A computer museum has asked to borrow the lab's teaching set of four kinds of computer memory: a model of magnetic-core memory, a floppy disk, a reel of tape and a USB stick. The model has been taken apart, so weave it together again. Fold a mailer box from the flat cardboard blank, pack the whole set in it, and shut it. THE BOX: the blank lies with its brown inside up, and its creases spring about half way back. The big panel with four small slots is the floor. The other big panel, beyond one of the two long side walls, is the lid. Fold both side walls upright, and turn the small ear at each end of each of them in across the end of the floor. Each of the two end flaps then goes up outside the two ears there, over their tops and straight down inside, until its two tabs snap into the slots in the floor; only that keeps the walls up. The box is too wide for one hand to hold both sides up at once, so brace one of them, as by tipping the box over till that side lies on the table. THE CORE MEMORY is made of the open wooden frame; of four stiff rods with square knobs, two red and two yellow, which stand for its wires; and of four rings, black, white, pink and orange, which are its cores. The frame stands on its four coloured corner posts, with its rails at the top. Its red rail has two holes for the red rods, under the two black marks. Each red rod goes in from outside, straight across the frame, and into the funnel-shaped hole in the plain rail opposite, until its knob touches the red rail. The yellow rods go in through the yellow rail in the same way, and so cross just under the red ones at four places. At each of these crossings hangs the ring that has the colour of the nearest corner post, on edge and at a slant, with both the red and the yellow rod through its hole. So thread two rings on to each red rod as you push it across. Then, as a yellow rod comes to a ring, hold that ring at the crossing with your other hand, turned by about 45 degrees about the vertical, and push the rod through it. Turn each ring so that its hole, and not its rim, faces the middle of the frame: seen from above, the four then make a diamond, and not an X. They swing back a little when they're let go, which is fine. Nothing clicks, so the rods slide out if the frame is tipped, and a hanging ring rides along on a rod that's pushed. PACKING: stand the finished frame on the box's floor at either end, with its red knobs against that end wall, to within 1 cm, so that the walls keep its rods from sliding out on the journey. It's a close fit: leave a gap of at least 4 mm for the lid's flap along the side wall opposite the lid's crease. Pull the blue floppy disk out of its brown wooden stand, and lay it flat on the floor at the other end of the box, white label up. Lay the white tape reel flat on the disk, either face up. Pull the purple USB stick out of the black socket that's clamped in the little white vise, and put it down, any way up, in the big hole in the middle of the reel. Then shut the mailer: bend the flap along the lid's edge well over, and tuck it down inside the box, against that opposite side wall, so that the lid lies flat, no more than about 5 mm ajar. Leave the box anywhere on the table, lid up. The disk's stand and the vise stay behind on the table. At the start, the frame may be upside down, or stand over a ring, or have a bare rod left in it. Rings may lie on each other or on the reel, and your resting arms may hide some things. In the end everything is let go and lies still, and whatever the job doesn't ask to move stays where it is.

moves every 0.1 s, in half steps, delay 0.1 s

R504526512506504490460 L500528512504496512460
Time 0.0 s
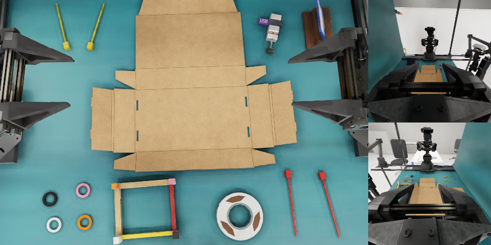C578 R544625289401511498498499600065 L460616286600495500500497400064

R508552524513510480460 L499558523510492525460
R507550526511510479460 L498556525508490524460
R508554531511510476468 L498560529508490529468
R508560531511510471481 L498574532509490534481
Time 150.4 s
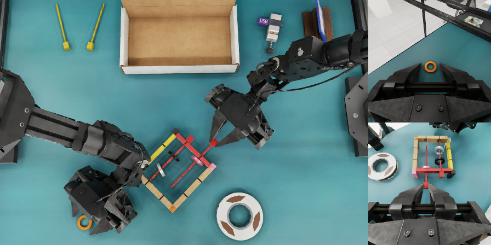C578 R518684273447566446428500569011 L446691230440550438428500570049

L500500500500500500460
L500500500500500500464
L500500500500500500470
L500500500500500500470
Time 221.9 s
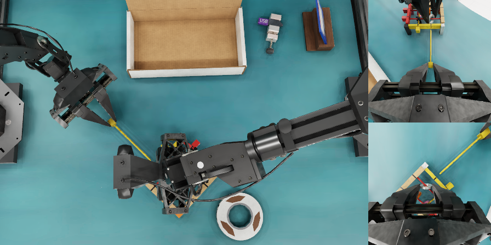C578 R491686256474597498495500600031 L462684285556564447431500428011

L503502492
L506502490
L506500490
L508500491
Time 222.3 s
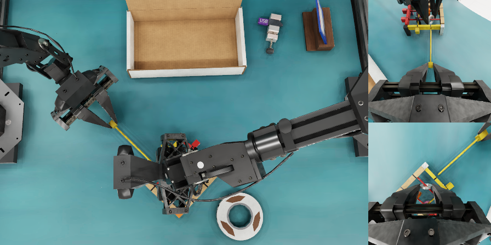C578 R491686256474597498495500600031 L463685284556564447430501428011

L509500494
L511500493
L514498492
L513498494
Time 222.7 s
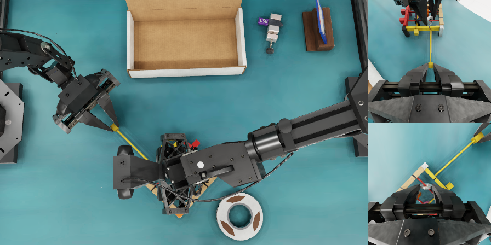C578 R491685256474597498495500600031 L464685282555564447430500428011

L513498494
L514498492
L516498489
L515498491
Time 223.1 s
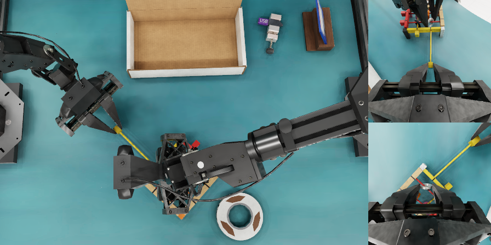C578 R491685256474597498495500600031 L465685281555564447430501428011

L515498491
L515498491
L516498489
L515500491
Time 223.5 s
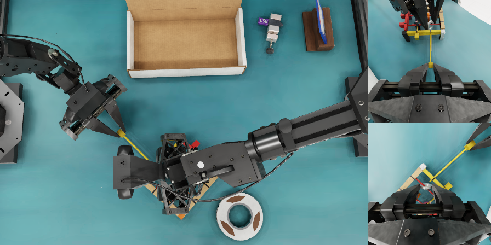C578 R491685256474597498495500600031 L467685279555564447430501428011

L515500491
L515498491
L516498489
L517498492
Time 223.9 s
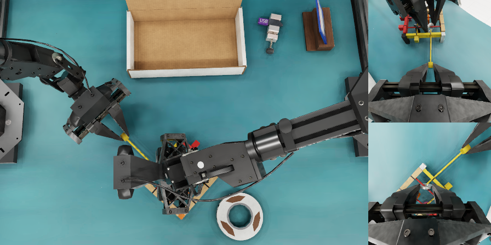C578 R491685256474597498495500600031 L469685277555564447430500428011

L515498491
L514498492
L515498491
L515498491
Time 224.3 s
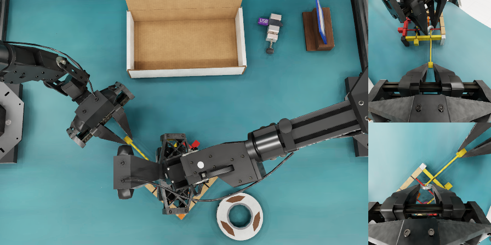C578 R491685256474597498494500600031 L471685275555564447430500428011

L512498496
L508498498
L504498500
L504498500
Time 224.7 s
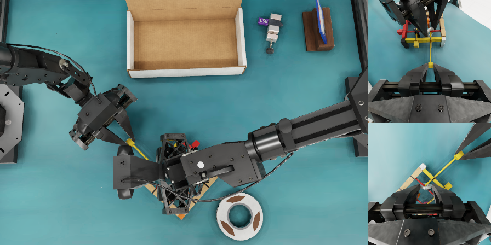C578 R491685256474597498494500600031 L473685274555564447430500428011

L505498503
L503498502
hold
L503498502
hold
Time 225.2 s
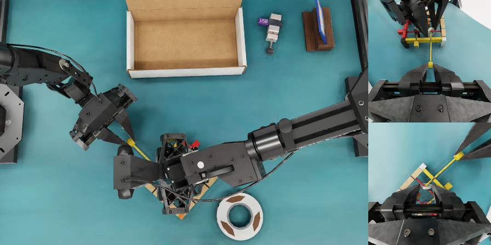C578 R491685256474597498494500600031 L473685274555564447431500428011

hold
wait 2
R500498500500500500514 L501500498500496500490
R500498500500500500505 L500500496
R500500500 L501498491500494500490
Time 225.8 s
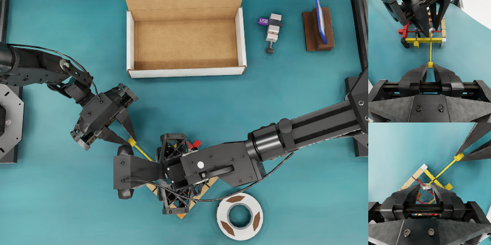C578 R491685256474597498494500600032 L473685274556564447431500427011

L498498492502494501490
R500504500 L495500492
L492502495
R503474499 L490502496
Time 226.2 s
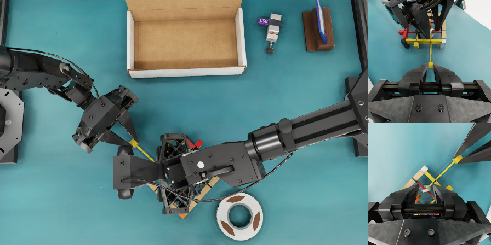C578 R491685256474597498494500600036 L475684273557565450433501425011

R502446497501496498500 L490502496
R500434496 L490502496
R500448488500480500500 L493502496
R502468485501466498500 L496502500
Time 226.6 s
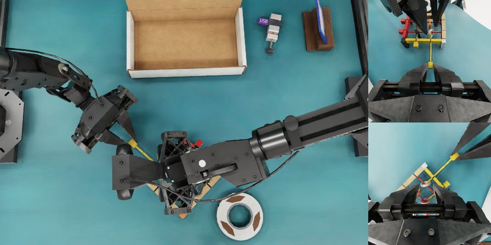C578 R492680256477597499491499600036 L474684273557565450434501425011

R506482483502460497500
R509486482503460495500
R509486482503460495500
R510488480502458494500
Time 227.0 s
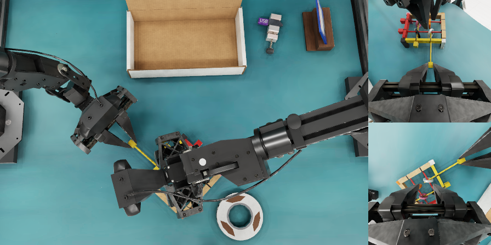C578 R495679254482598496467498594036 L474685273557565450434501425011

R509490478500458496500
R511494479502460494500
R509494478503462495500
R509498478502464494500
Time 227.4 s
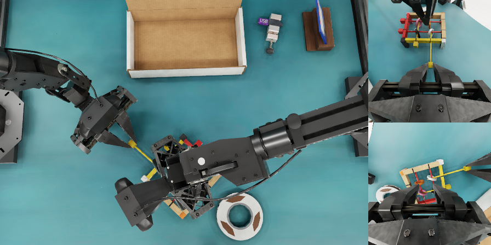C578 R497678252487599494443498582036 L474685273557565450434500425011

R508500477500470496500
R509502475502472494500
R511506476502470494500
R511508476502472494500
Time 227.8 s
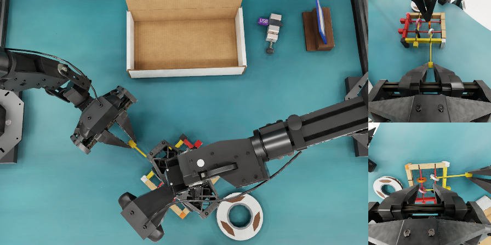C578 R499676251491599493429499570036 L474685273557565450434500425011

R507510481500482496500
R501508484499492497500
R499508487
R499508487
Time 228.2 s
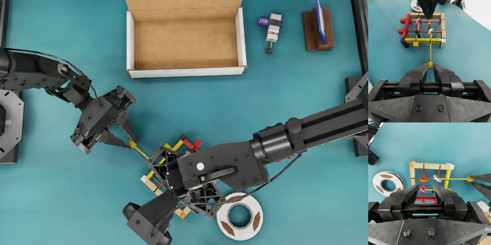C578 R501676250494600493423500563036 L474685273557565450434500425011

R499508487
R499508487
R500506488
R500504493
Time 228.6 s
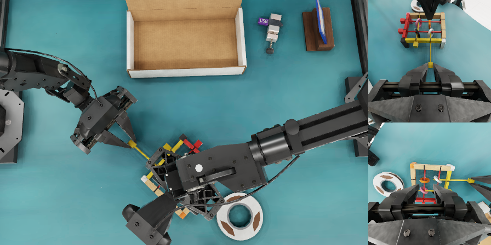C578 R500677249494600493422500563036 L474685273557565450434500425011

R500502496
hold
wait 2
R502514501502506501500
R504526500500510500500
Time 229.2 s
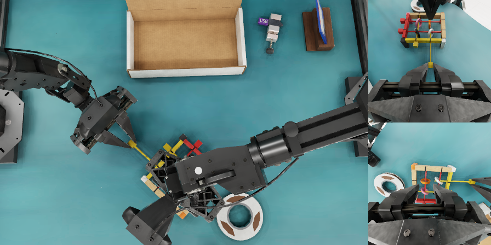C578 R500677248494600492422500563036 L474685273557565450434500425011

R507536500501512498500
R511534505502510497500
R511530505502504497500
R510528504
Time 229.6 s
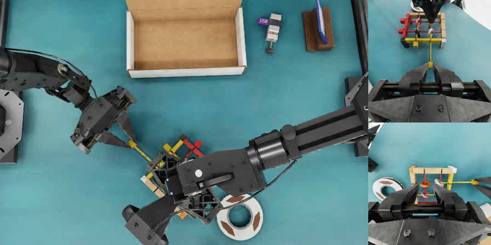C578 R500681247493599492426500567036 L474685273557565450434500425011

R510530504
R511530505
R511528505
R511528505
